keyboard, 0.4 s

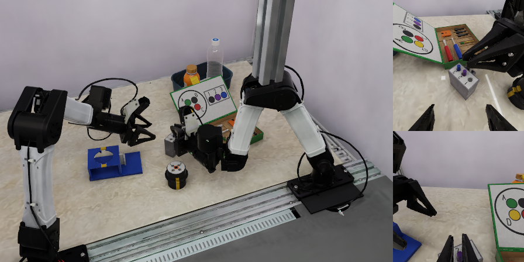R -74 803 971, -60 2 80, 80 5 60, 12. L -154 809 968, 86 45 24, 27 -1 -96, 60. Camera 909, 0 64 77, 100 1 0

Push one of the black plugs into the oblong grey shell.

R> d10 w6 k3 l2 x1
